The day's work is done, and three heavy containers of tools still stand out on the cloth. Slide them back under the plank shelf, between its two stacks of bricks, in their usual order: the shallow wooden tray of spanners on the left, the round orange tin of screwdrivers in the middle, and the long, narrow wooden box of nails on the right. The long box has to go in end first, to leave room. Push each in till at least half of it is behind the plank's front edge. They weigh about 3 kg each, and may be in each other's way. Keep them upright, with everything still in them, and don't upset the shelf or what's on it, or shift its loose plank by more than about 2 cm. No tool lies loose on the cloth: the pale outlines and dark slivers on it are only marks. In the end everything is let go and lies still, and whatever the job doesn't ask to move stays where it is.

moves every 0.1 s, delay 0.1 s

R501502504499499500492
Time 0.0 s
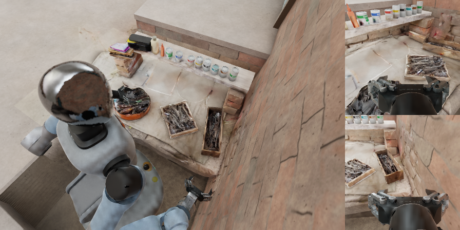C559 R546762308549560563580499439104e425721227 L448759442576557532538501408104e339726343

R502505508499498499492
R505510518498495498486e522498484
R507516524497494498490e532500481
R507520528496492498485
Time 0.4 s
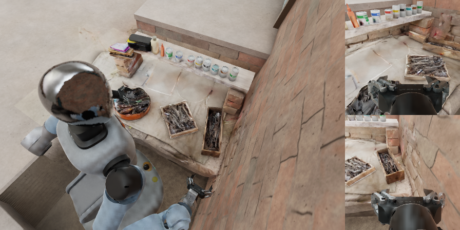C559 R548765312548561564582495443093e430722225 L448759442576557532538501408104e339726343

R509522529496492497490
R510521527497492497493
R511522527497492498490
R513523525496492498491e543509496
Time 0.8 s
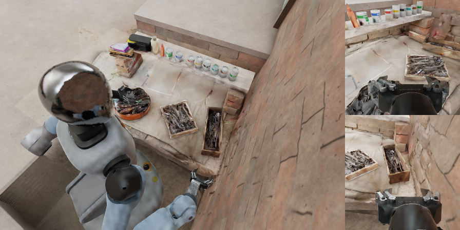C559 R551773324543562566588489453080e445726221 L448759442576557532538501408104e339726343

R513524525496492497494e543508497
R513525524496492497500
R512526525496492498500
R514525524496492497500
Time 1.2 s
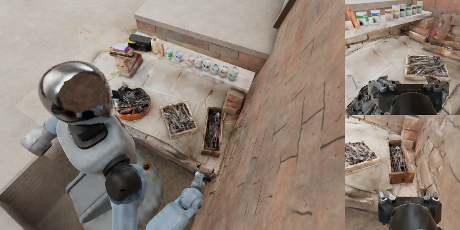C559 R556782334538564566592483464073e461730221 L448759442576557532538501408104e339726343

R514526524496492497500
R514527523495493497500
R511522519496494498500
R510519518497494498500
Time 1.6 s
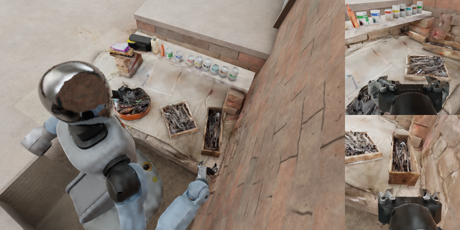C559 R562792343534567566594477476073e475734226 L448759442576557532538501408104e339726343

R510519516497494498500
R508517514498495499500
R507514511498496499500
R505512509498497499500
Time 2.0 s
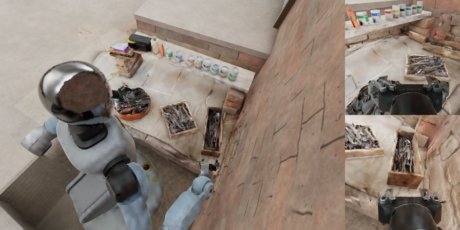C559 R565798349531568567595474483073e483736230 L448759442576557532538501408104e339726343

R504509507498498499500
R503508506499498499500
R502506505
R501505503499499500500
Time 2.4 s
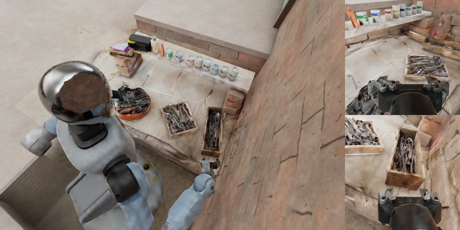C559 R567802352530569566595472487073e487737233 L448759442576557532538501408104e339726343

R501504504
R502504504499498500500
R501505503
R502505503
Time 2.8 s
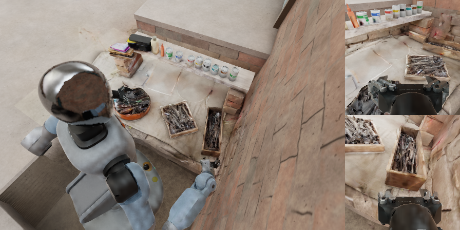C559 R567803353528570566595471489073e488738234 L448759442576557532538501408104e339726343

R501503502
R500501502
hold
hold
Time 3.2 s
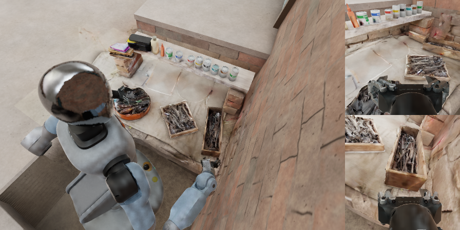C559 R568804354528570566595471490073e489738235 L448759442576557532538501408104e339726343

R500502502
R501503504
R502504507
R503504510500499499500
R503504511
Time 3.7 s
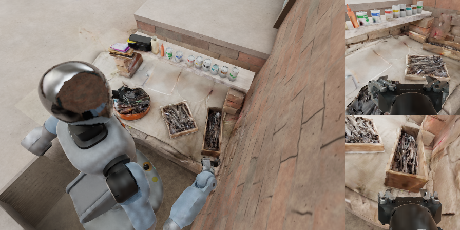C559 R568805355528570566595471490073e490739236 L448759442576557532538501408104e339726343

R503503511
R503501511
R501498515
R499496517
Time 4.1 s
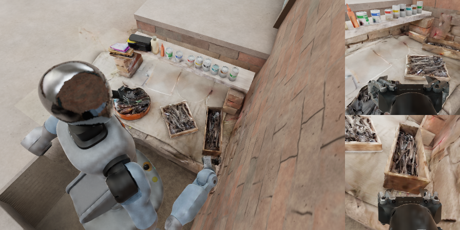C559 R571807358529570565595470490073e492741239 L448759442576557532538501408104e339726343

R497495519501499502500
R495495519502498502500
R496495520502498501500
R496497520
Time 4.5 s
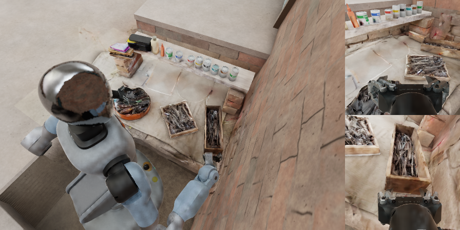C559 R572806363529571564595471490073e494742243 L448759442576557532538501408104e339726343

R496496520
R497496519502499502500
R498498518
R498498518
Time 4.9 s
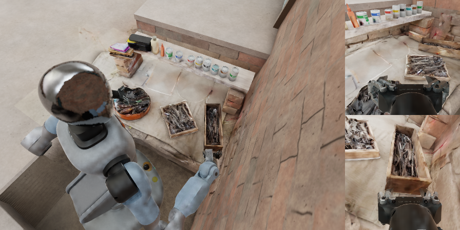C559 R572805368528571565595472490073e496744247 L448759442576557532538501408104e339726343

R498497519
R499497519502499501500e500508515
R499497519e499508516
R499497518
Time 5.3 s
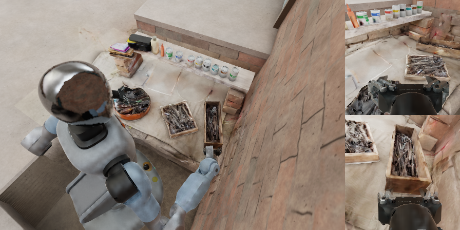C559 R573806373527571565596473490073e497746252 L448759442576557532538501408104e339726343

R499496517
R499496514502500501500
R499496512
R499496512
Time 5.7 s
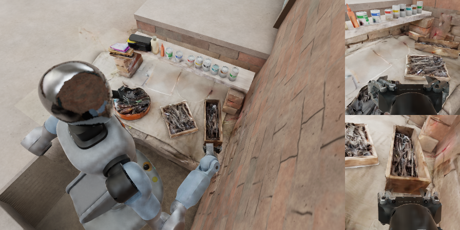C559 R573806376526571565596474490074e497747255 L448759442576557532538501408104e339726343

R499496512
R499496512
R499496512
R499496512
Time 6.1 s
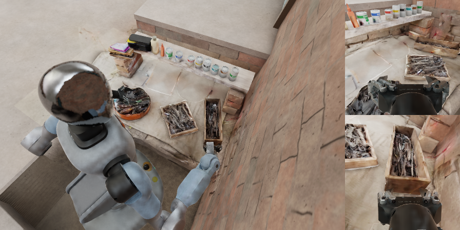C559 R574806378526571565596474489074e498748257 L448759442576557532538501408104e339726343

R498496510
R498496508e496504506
R498496507e496504506
R497496506
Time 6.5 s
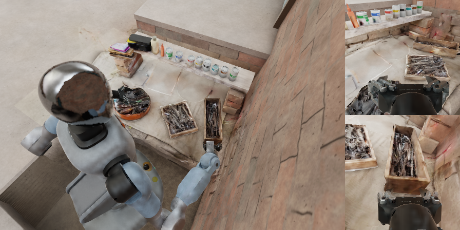C559 R574806380526571565596474490074e498748259 L448759442576557532538501408104e339726343

R497496505
R497496505
R497496505
R497496505
R498495506502500501500
R498495509
R500494514502501501500
R502493518
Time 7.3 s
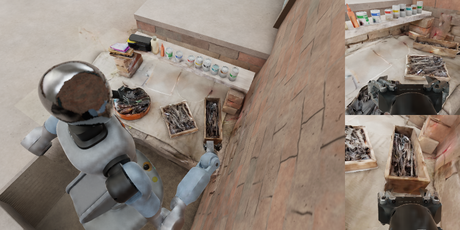C559 R574806381526571566596475489073e497749260 L448759442576557532538501408104e339726343

R503494522502502500500
R504495524502503501500
R502496526502503501500
R501496525501502501500e496507525
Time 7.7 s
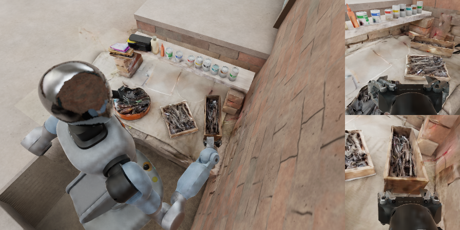C559 R574806387527571565596477485073e498751267 L448759442576557532538501408104e339726343

R500498525501502501500e495507526
R500498525502503501500
R500498524502503501500
R499498524502503501500
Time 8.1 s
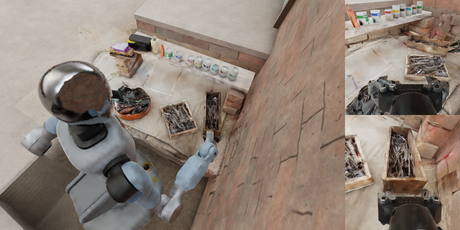C559 R575806396529571565596478481074e496753276 L448759442576557532538501408104e339726343

R498498525502503501500
R498498525501502501500
R498498525501502501500
R498498524502502501500
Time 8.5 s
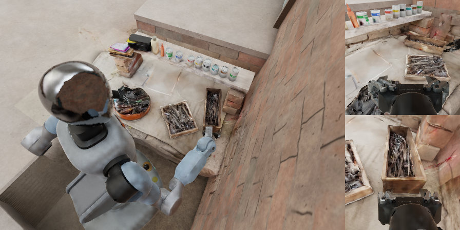C559 R575806403531571564595480476074e496754283 L448759442576557532538501408104e339726343

R497498524502502502500
R498499524501503502500
R498499525501503501500e506497517
R497498525502502501500e508496515
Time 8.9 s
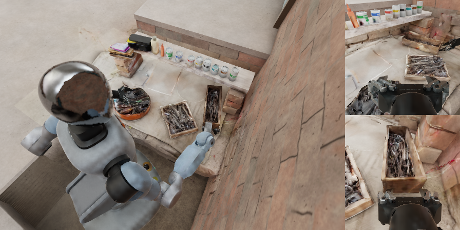C559 R575807411532571563594483471074e495754291 L448759442576557532538501408104e339726343

R498499524501501501500
R498498524501502501500
R497497524501502501500
R497497524502502502500e507495516
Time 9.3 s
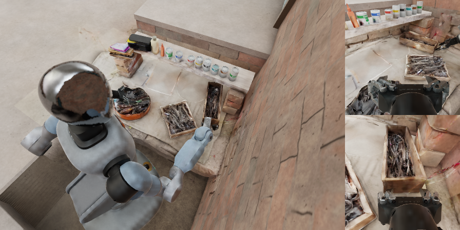C559 R575807418533571563594484468074e497753296 L448759442576557532538501408104e339726343

R498497524e510494514
R500497527502502502500e511492518
R499498532e512491523
R500501540501502502500e516487530
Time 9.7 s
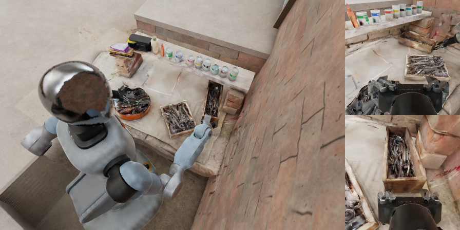C559 R574807422533571563593487466074e497752299 L448759442576557532538501408104e339726343

R500500500500500500500
R500500500500500500500
R498497498
R502502490
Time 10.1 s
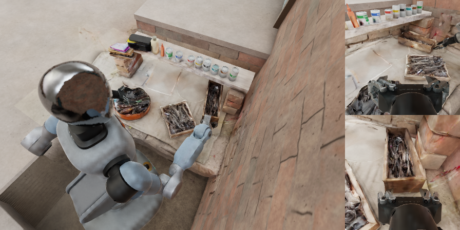C559 R574806421533570563593487466073e496753299 L448759442576557532538501408104e339726343

R500502497
R501502497
R501503497
R501503497
R501503499500498499500
R501503503501496499500
